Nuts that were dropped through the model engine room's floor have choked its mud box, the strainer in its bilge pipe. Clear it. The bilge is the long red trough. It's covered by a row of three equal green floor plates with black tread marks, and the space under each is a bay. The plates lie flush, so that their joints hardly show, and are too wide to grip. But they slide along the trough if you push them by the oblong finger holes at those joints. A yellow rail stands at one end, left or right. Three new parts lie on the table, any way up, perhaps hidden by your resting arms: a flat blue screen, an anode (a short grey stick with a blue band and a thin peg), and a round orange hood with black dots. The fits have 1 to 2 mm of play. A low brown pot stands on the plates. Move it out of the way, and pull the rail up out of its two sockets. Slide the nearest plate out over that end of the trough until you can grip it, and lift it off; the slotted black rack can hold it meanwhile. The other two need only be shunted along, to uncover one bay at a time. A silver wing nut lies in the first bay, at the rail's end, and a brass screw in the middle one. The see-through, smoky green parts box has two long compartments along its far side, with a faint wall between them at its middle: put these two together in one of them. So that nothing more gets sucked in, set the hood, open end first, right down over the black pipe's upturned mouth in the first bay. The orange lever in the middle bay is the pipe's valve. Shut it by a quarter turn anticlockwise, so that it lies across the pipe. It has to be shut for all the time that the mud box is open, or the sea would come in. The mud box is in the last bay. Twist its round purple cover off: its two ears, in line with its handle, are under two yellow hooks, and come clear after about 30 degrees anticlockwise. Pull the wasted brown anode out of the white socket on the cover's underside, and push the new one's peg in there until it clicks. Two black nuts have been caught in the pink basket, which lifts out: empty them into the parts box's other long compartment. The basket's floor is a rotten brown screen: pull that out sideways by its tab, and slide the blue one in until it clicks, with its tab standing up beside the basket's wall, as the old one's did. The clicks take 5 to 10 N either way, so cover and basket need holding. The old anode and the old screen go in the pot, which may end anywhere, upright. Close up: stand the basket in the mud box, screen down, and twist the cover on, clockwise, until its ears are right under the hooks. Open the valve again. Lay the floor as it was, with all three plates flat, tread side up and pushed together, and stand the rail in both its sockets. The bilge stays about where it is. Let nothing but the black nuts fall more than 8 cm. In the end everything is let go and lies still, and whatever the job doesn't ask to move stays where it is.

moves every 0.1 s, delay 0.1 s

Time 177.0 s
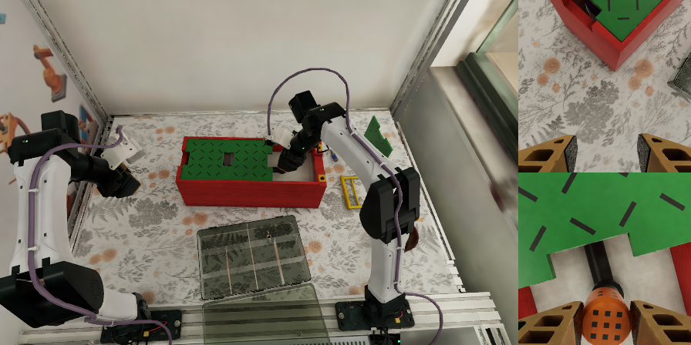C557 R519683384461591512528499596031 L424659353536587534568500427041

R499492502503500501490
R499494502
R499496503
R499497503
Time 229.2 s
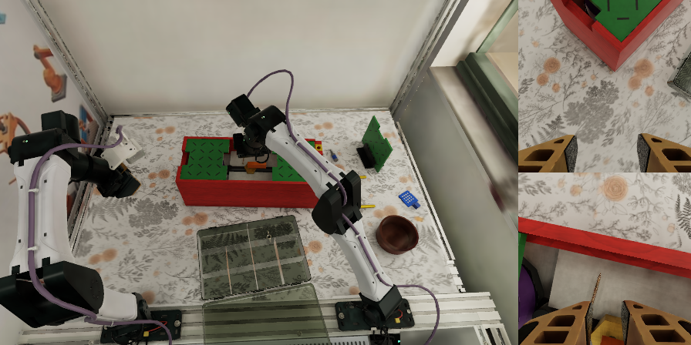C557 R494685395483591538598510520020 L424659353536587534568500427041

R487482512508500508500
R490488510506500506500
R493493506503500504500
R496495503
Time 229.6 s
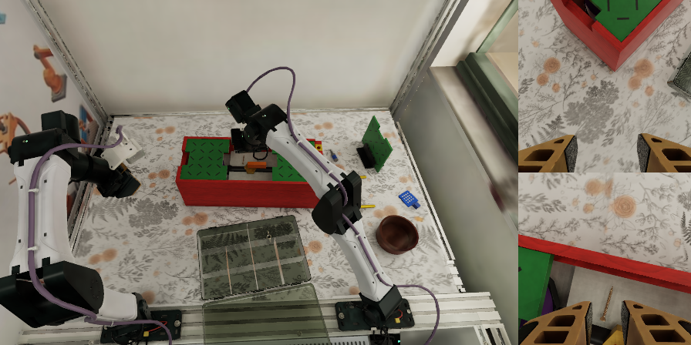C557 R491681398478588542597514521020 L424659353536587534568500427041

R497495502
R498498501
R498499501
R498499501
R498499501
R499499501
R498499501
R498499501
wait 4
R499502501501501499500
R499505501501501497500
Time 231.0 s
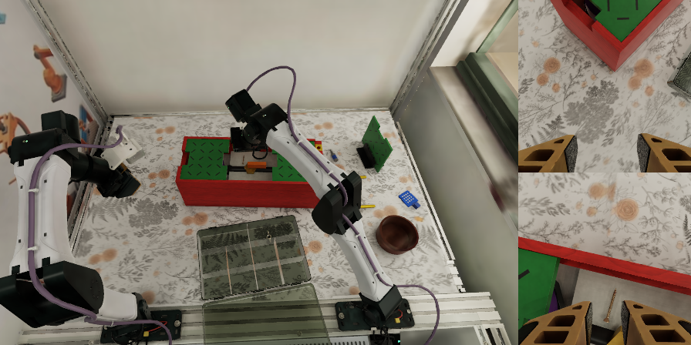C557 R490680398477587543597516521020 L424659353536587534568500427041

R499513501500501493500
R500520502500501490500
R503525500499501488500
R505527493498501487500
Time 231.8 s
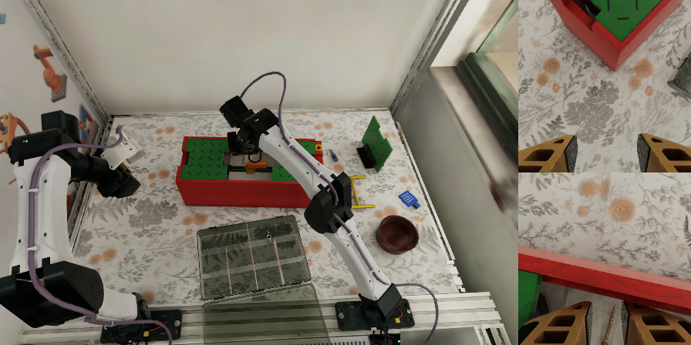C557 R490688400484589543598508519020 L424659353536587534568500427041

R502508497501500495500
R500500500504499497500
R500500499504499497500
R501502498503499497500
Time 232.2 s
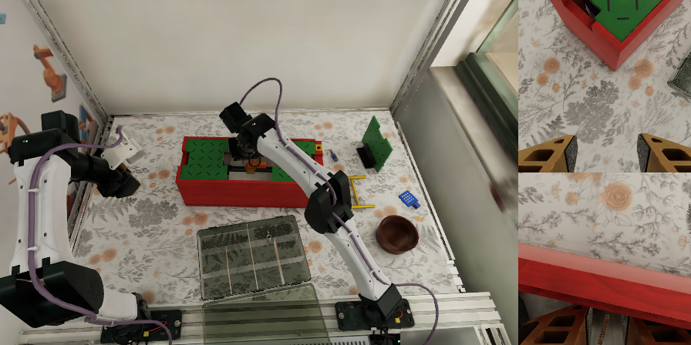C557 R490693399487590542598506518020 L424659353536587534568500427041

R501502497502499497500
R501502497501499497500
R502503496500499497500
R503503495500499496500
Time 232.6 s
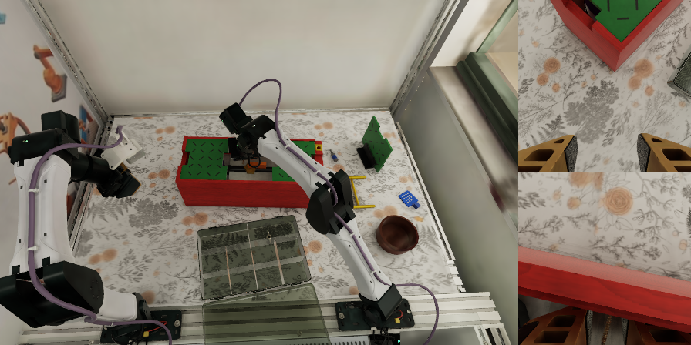C557 R490693400486589544598506518020 L424659353536587534568500427041

R502503495500499496500
R503503495500499496500
R503503495500499496500
R503503494500499496500
R503503494499499496500
R503503494499499496500
R503502494500499496500
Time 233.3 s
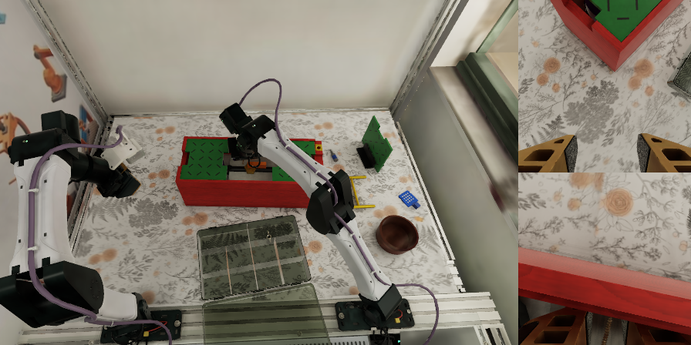C557 R490693400486589544598506518020 L424659353536587534568500427041

R503503494499499496500
R503503494499499496500
R503503494499499496500
R503502494499499496500
R503503494499499496500
R503503494499499496500
R503502494499499496500
R503503494499499496500
R504503492499499495500
R505504490499499493500
R505504490499499493500
R505504490499499494500
R504503493498499496500
R503502495498499498500
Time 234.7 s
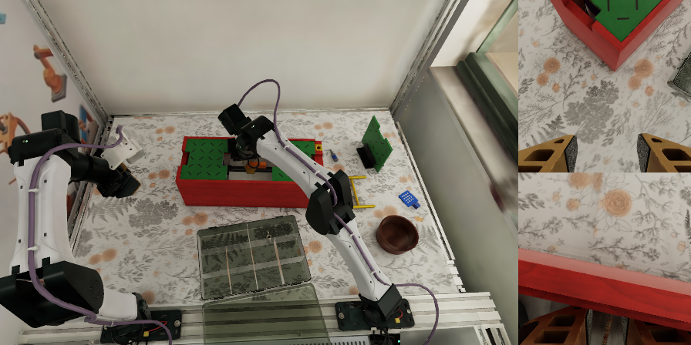C557 R490693400488588545598504518020 L424659353536587534568500427041

R503502495
R503502495
R503502495
R503502495
R503502495
R503502495
R503502495
R503502495
R503502495
R503502495
R503502495
R503502495
R503502495
R503502495
R503502495
R502502496
R502502496
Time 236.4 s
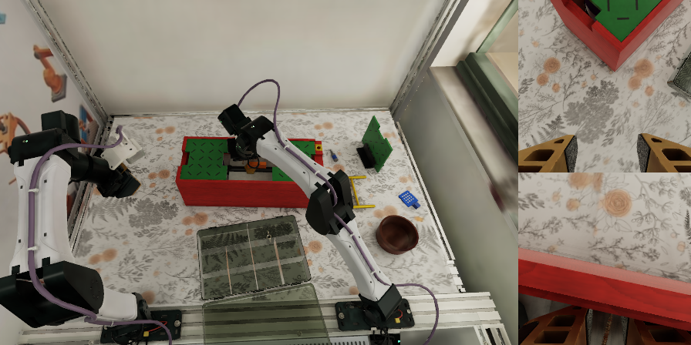C557 R490693400488588545598504519020 L424659353536587534568500427041

R502501496
R502501496
R502502496
R502502496
R502501496
R502501496
R502501496
R502501496
R502501496499500499480
R502501496499500499480
R501501497499500500494
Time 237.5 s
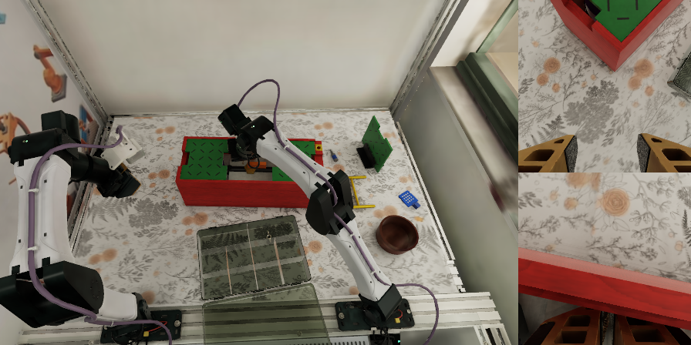C557 R490693400489589545598503519003 L424659353536587534568500427041

R500501497
R500501497
R500501497
R500501497
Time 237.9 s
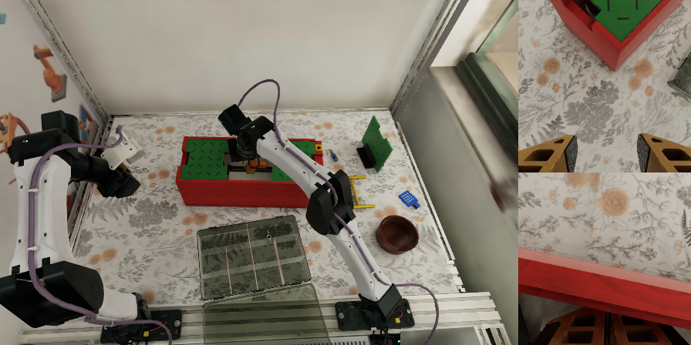C557 R490693400489589545598503519000 L424659353536587534568500427041

R500501497
R500501497
R500501497
R500501497
R500501497
R500501497
R500501497
R500501498
R500501498
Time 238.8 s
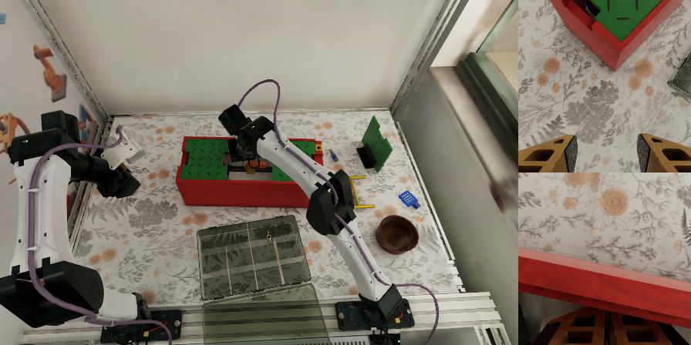C557 R490693400489588545598503519000 L424659353536587534568500427041

R500501498
R500500498
R500499498
R500497497499500500518
R500495496499500500518
R500496495499500500512
R502496495
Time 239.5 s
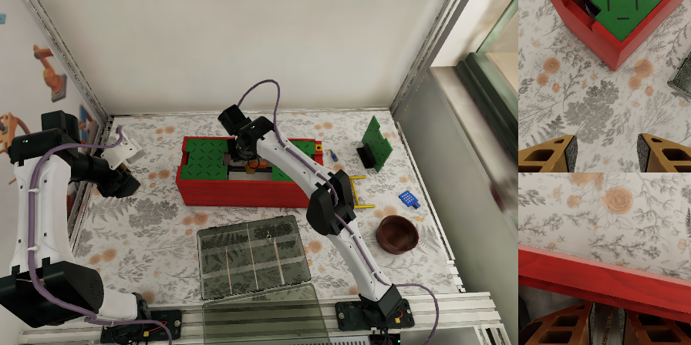C557 R490693399487589544598504519017 L424659353536587534568500427041

R502497494
R502499493
R501500494
R500501496
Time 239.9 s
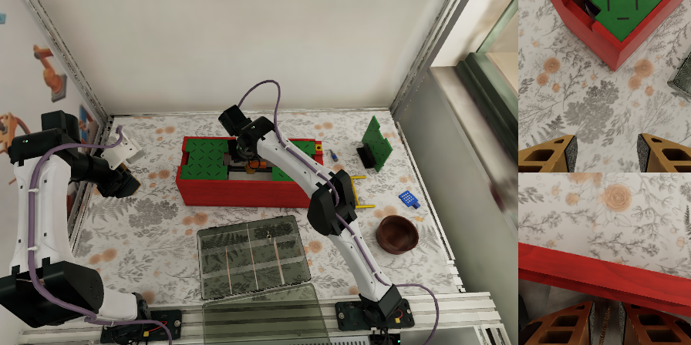C557 R490693398488589544598504519017 L424659353536587534568500427041

R499501497
R499501497
R499501497
R499501497
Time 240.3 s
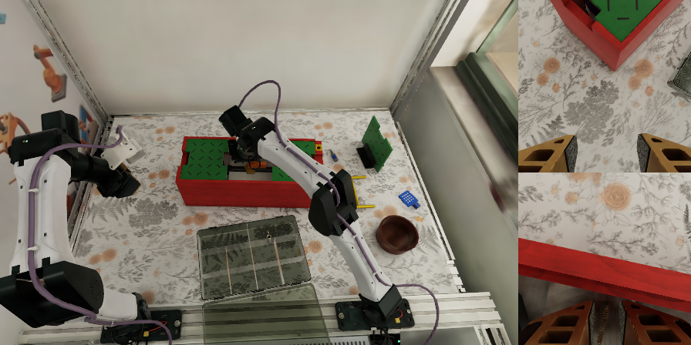C557 R491693398488589544598504519017 L424659353536587534568500427041

R499501497
R499501497
R499501497
R499501497
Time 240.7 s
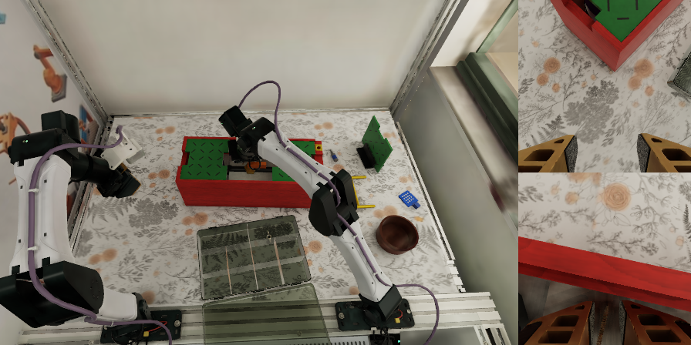C557 R491693398488589545598504519017 L424659353536587534568500427041

R499501498
R499501498
R499501498
R499501498
R499501498
R499501498
R499500498
R499501498
R499501498
hold
R499501498
R499501498
R499501498
R499502498
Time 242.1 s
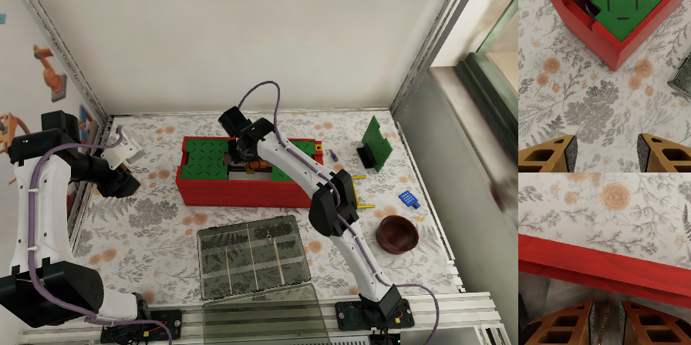C557 R491693398488589545598503519017 L424659353536587534568500427041

R499504498
R499503498
R499503499
R499503499
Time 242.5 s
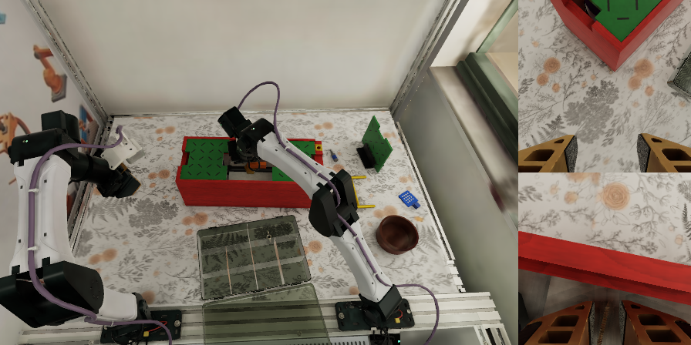C557 R490693398489589545598503519017 L424659353536587534568500427041

R500503499
R499503499
R499503499
R500503499
R500503499
R499503499
R499503500
R499503500
R499503500
R500503500
R499503500
R499503500
R500503500
R499503500
R499503500499499500482
R500503500499499500482
R498503500
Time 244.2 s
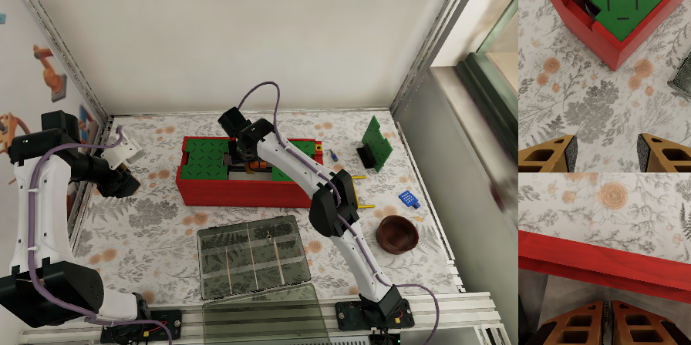C557 R491693398490589545598502518002 L424659353536587534568500427041

R498503500
R498503500
R498503500
R498503500
R498503500
R498503500
R498503500
R498503500
R498503500
R498503500
R498502500
R499503500
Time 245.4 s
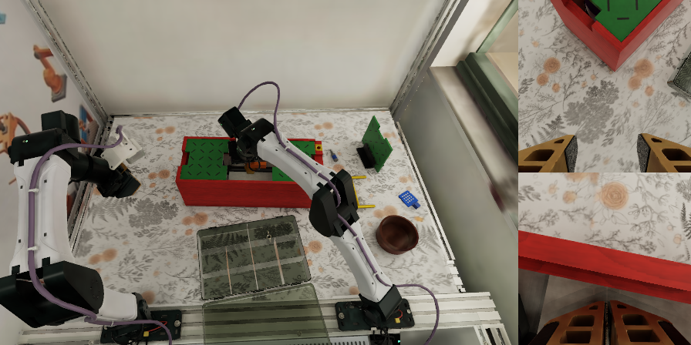C557 R491693398489589545598503518002 L424659353536587534568500427041

R499502500
R499503500
R500502500
R500501500
R500499500
R499493500501500501498
R500487500502500501498
R500480500504500502498
R500473501505500503498
R500467501506500504498
R500462501507500505498
R500461501507500505498
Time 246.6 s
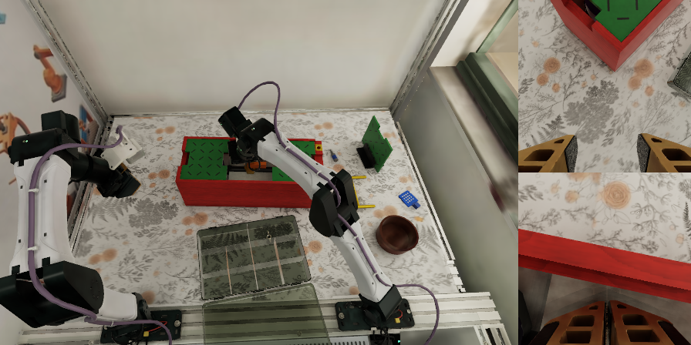C557 R490693397488589544598504519002 L424659353536587534568500427041

R501460502508501504498
R503462503508501503498
R504463505509502502498
R504463505509502502498
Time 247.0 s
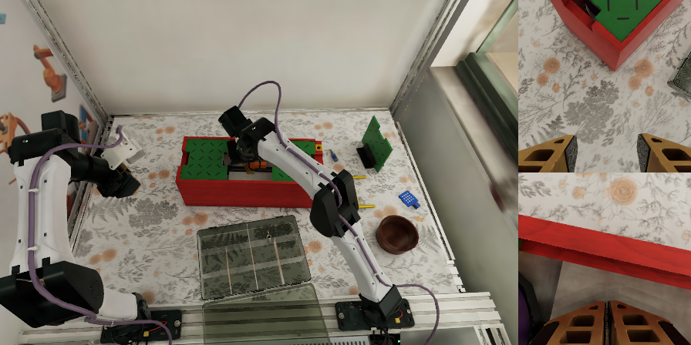C557 R489692396485589543598506520002 L424659353536587534568500427041

R504463505509502502498
R504463505509502502498
R504463505509502502498
R504465507509502502498
R505469509509502502498
R505472510508502502498
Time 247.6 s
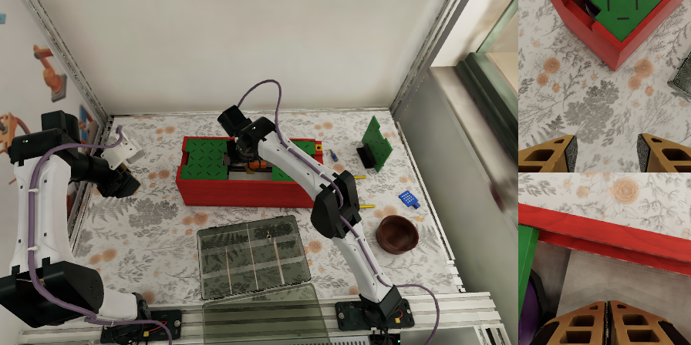C557 R489690395485589543598506521002 L424659353536587534568500427041

R505472510508503502498
R505472510508503502499
R505471511509502502499
R504471511509502503499
R504471512509503503499
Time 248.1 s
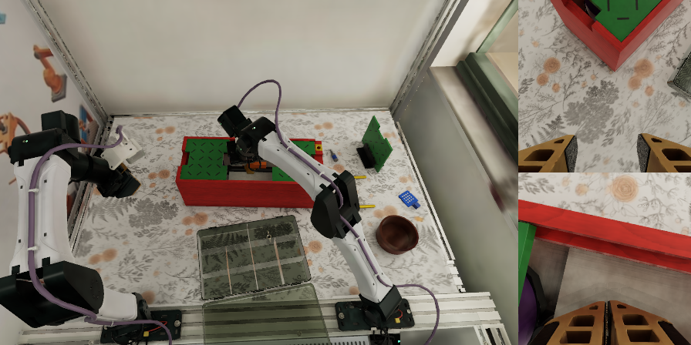C557 R489690394485589542598506521002 L424659353536587534568500427041

R504471512509502503499
R504472512509502503499
R504472512509503503499
R504472512509503503499
R500500500500500500499
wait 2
R502498503
R502498503
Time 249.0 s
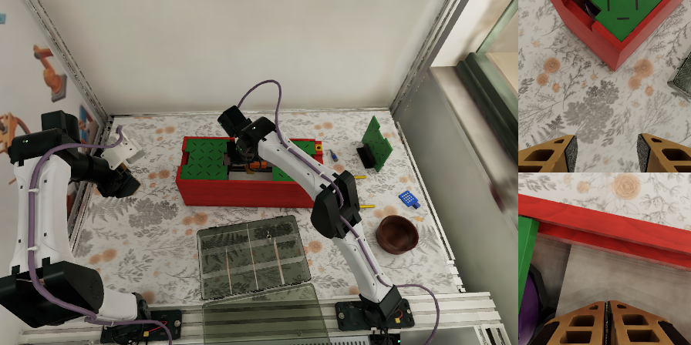C557 R489690394485590541597507521002 L424659353536587534568500427041

R502495503
R502493502502501500499
R502485502504501501499
R502477501505501503499
R503468500506501504499
R503458500508501505499
R502453501509501506499
R503451502510501506499
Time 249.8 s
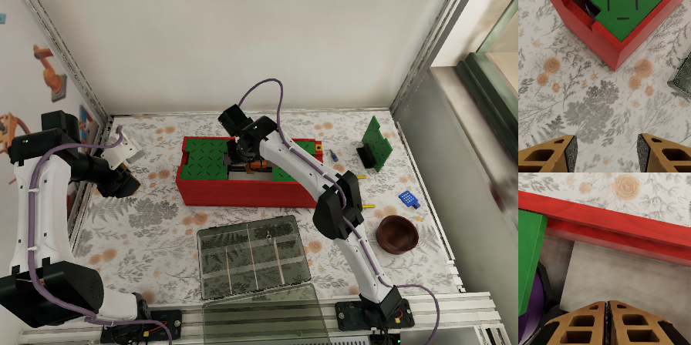C557 R489686393483589543597508522002 L424659353536587534568500427041

R503457503509501506499
R503464504508501505499
R503473505506501504499
R503478505506502503499
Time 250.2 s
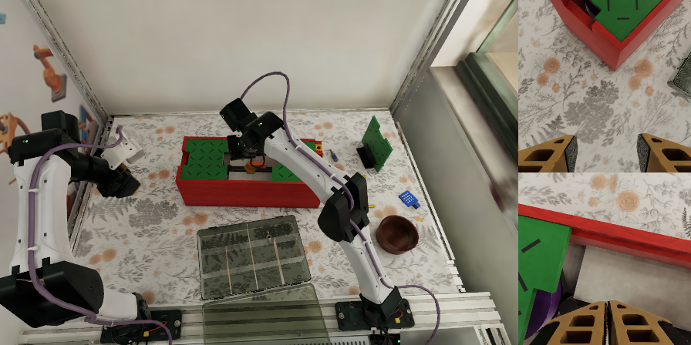C557 R489680392480587545597510523002 L424659353536587534568500427041

R503480506506502502499
R503480506506502502499
R503479506506502502500
R503479506506502502500
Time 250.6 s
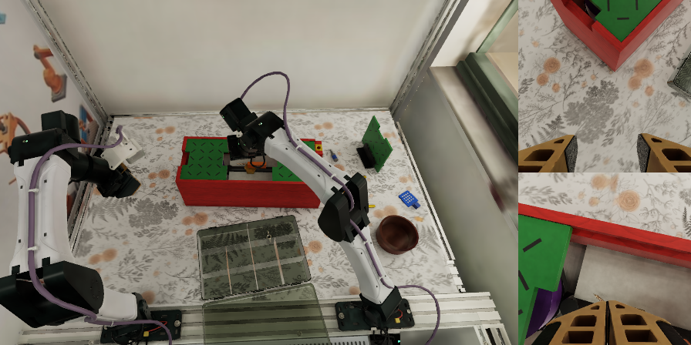C557 R489680392480587545597511523000 L424659353536587534568500427041

R503479506506502503500
R502479507506502503500
R502479507506502503500
R502479507506502503500
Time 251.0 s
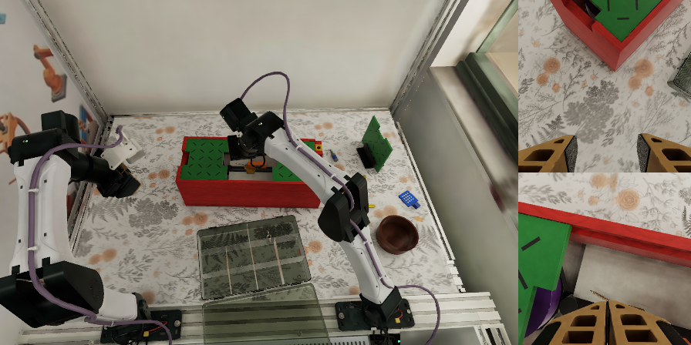C557 R490680392480587545597510523000 L424659353536587534568500427041

R502479507506502503500
R502479507506502503500
R502479507506502503500
R502480506506501503500
R502483506505501502500
R501489507504501501500
R501495508503502500500
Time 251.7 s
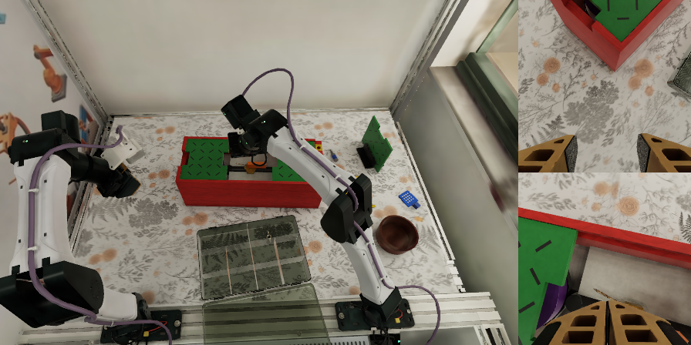C557 R490675392478585547597512523000 L424659353536587534568500427041

R501499507
R502502506
R502505505
R502505505
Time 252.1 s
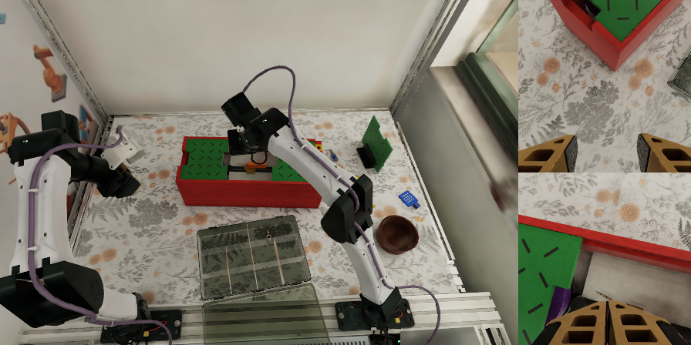C557 R489673392477584549597513523000 L424659353536587534568500427041

R502505505
R502505505
R502505505
R502505505
R502506504
R501507504
R500507503
R500507503
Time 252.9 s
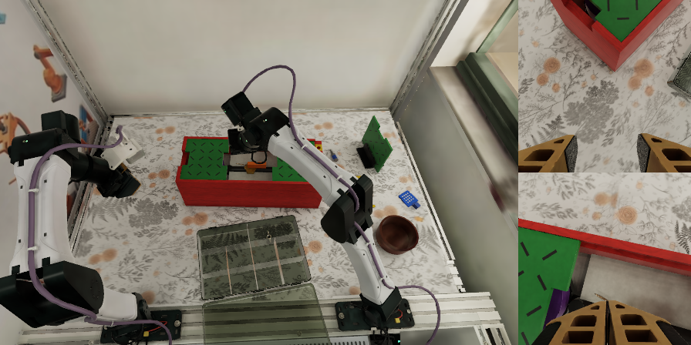C557 R490673393478584550597512522000 L424659353536587534568500427041

R500507502
R500508502
R500508502
R500508502499500499540
R500508502499500499540
R500508502499500499525
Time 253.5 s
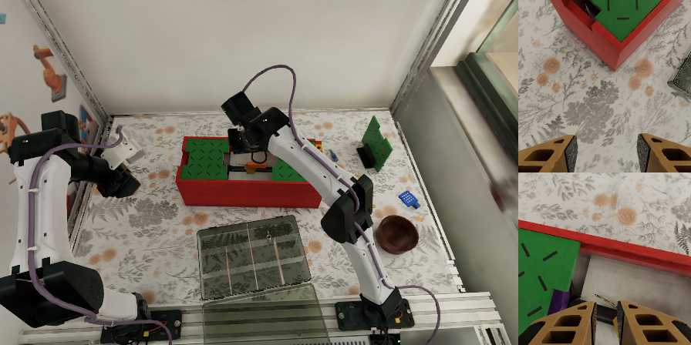C557 R490672393478584550597512522038 L424659353536587534568500427041

R500508502
R500508502
R499508502
R499508501
R499508501
R499508501
R499508501
R499508501
R499508501
R499508501
R499508501
R499508502
R499508501
R499508501
R499508501
R499508502
R499508501
R498509500498499500500
R497509499
R497509499
R497509499
R497508500
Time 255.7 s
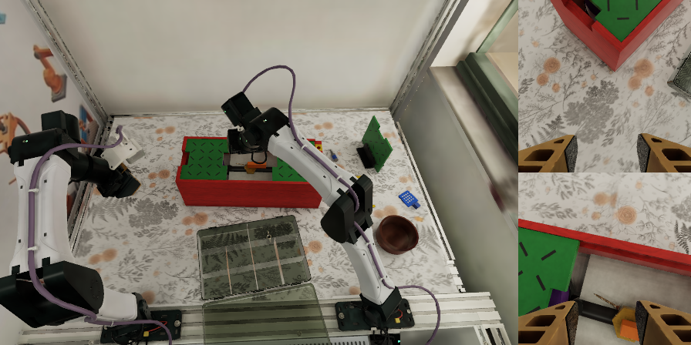C557 R490673393478584550597512522039 L424659353536587534568500427041

R497507500
R497506500
R497507500
R497506500
R497507500
R497506500
R497506500
R497506500
R497506500
R497506500
R497505500
R497505500
R496505500499497501500
R496505500499495500500
R494505500499488500479
